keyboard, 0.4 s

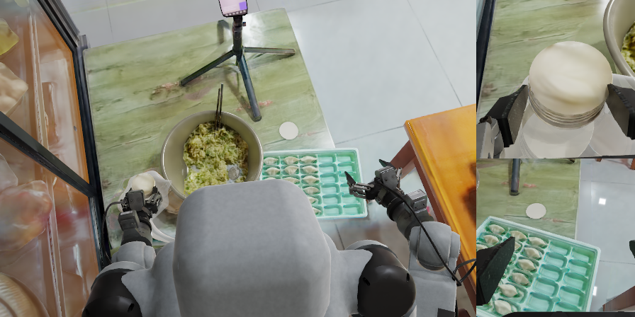R 325 1051 357, -26 57 78, 94 -3 34, 100. L -294 1163 327, -14 63 76, 98 0 17, 65. Camera 1300, -1 94 34, 100 1 0

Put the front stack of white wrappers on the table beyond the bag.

L> a29 r13 w90 i3 e1 x6
